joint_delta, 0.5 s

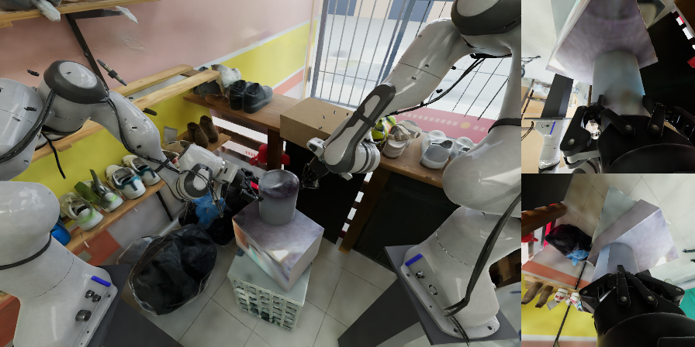R joints -15 39 39 -150 -3 192 -75, 376 -187 -41, 6 43 -90, -100 -1 -7, 0. L joints 8 70 -44 -126 23 199 58, 377 -23 -55, 2 -75 -66, 100 3 0, 88. Camera -235 0 624, 73 -3 -69, -6 -100 -2

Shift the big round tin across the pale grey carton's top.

R466467579499510490521501 L496455456488479500481501
